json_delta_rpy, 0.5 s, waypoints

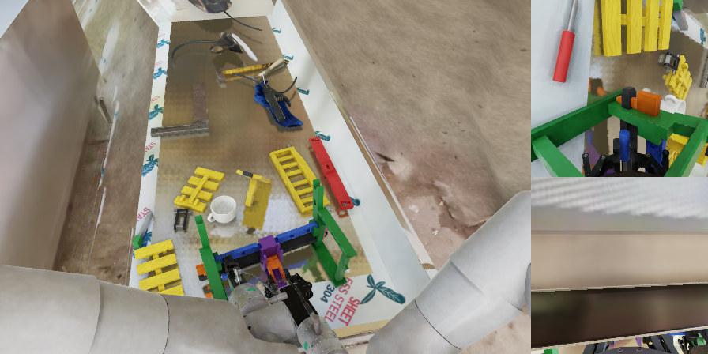R 432 -7 42, 89 22 -39, -24 97 0, 28. L 451 91 51, 70 16 -69, 68 16 72, 11. Camera 121 71 694, 68 -10 -73, -15 -99 0

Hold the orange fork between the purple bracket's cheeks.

{"right": {"position": {"x": -0.1, "y": 0.0, "z": 0.0}, "rotation": {"roll": 0.0, "pitch": 0.0, "yaw": -0.1}, "grip": 0.00}, "left": {"position": {"x": 2.5, "y": -11.2, "z": 0.6}, "rotation": {"roll": -0.1, "pitch": 0.0, "yaw": -0.1}, "grip": 0.00}}
